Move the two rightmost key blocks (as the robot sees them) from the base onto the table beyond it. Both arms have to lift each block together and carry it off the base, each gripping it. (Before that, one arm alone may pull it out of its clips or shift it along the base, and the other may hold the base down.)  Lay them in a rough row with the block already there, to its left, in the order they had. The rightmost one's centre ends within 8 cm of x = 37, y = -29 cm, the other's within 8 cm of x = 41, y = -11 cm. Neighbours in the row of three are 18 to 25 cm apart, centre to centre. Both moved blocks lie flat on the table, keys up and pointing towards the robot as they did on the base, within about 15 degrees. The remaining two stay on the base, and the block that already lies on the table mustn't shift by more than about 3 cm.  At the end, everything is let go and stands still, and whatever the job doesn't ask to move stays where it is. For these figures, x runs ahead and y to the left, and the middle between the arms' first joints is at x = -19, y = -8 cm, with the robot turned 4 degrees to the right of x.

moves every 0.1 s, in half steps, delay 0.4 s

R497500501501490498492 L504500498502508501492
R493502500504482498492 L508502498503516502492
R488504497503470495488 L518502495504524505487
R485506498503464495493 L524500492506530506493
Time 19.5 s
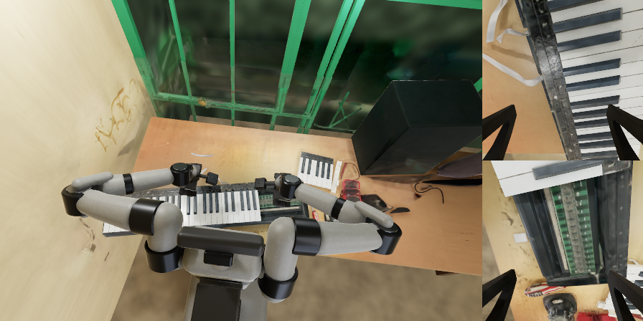C562 R551765349500600500511500599089e600677291 L461766359499600500489500401089e402677314

R481506500506456494488e487472506 L536502488506540506488e521480516
R479508499507450493492e486470507 L539504487507544507492e525476521
R472506506512442493487 L545502496513548509487
R467504514514438493492 L550500499517550506492
R467516500508438491488 L554508482512552508488
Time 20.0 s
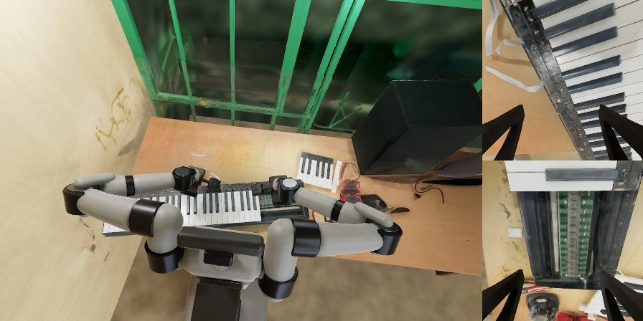C562 R548766348502600502487498599072e600675291 L464768357495600503472501404072e403677314

R464518496508436491492 L554510482511554509493
R465518499509434489488 L556512483510556511488e545488541
R465520499511434490492e482490529 L556514483510556511492e549486543
R466522502510436492488e480490532 L557514489513554509487
R466520505512436493492 L560514488515552507492
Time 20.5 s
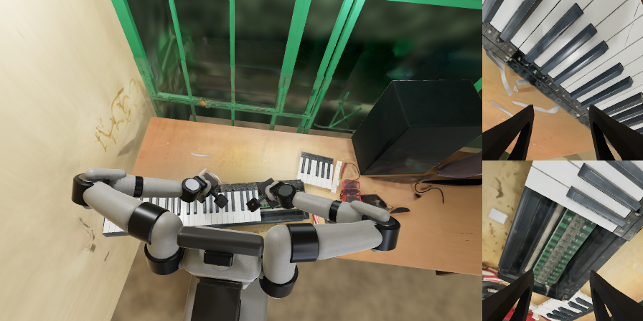C562 R541769347505599512439494579052e597671293 L475770353492599515435506424052e409674320

R469520508510442495488 L553522484510550506488
R469526499506446494492 L550522485509548508492
R474526500508452495500 L541524488510540506495
R476524501507458497500 L536526488508536505500
R484522499504468498500 L527526491504526505500
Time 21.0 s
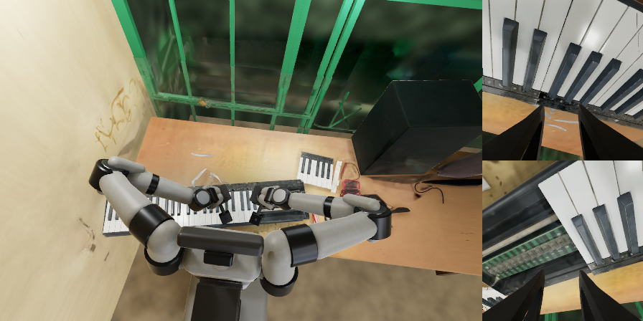C562 R534775347504597522406496533032e593670299 L487775348493596526408504461031e420673329

R486518503504476498500 L523524493503520502500
R488514500502488501500 L518518495502512501500
R488510500 L511516490500506500500
R493506500 L508506495e496518502
R493504500 L504504498e494514498
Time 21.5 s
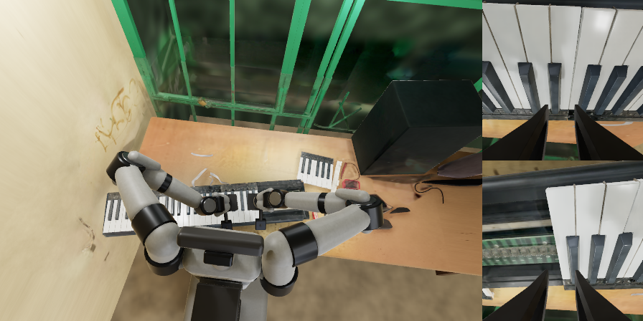C562 R530781346500596527400501498025e591672305 L494780346496594534401500489025e428675335

R493502500
R493502500
R494502498 L504498500
R496502500 L504498500
hold
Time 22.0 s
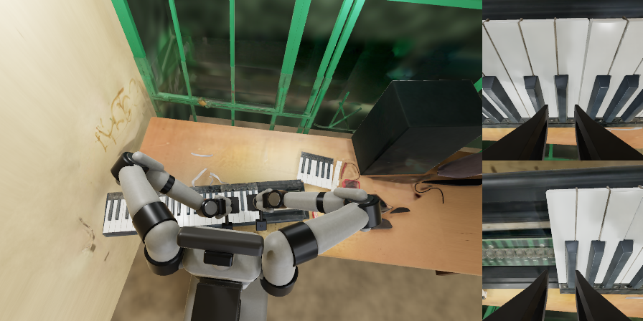C562 R530782346499596528400501495025e590673306 L496783344498594534400500493025e430678336

hold
hold
hold
R494504501500498500500 L500502500
R489506502 L497506501
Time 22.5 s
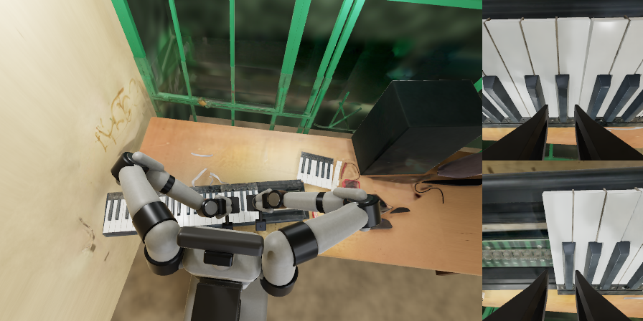C562 R529782346498596528400500494025e590673306 L496783345498594534400500493025e430679336

R489512502 L498512499
R492516502 L497518501500498500500
R498520503 L497522501
R499520502 L501520498e494528501
R501518503 L500520500e491528499
R500516500 L496518500
R500510500 L492514505
